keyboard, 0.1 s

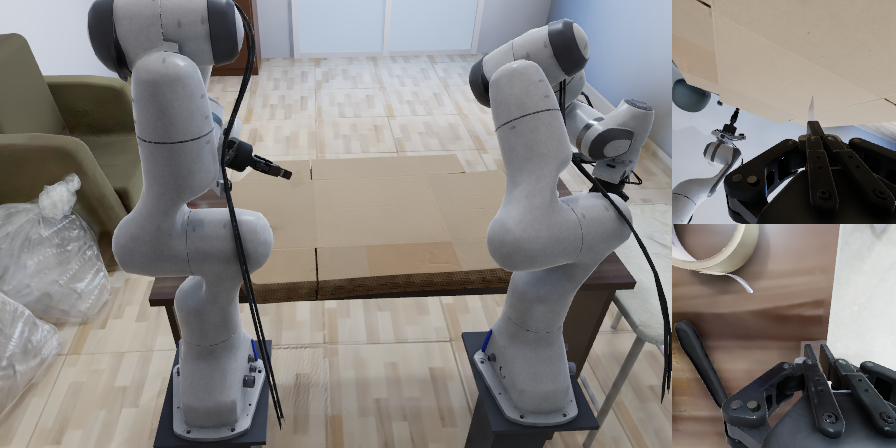R 711 865 1176, 0 100 3, 100 0 7, 12. L -129 718 1176, 82 54 22, -41 28 87, 1. Camera 895, 0 60 80, 100 0 0

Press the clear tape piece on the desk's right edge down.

R> w1 x1 L> d26 r1 w5 i2 e5 j3 x1
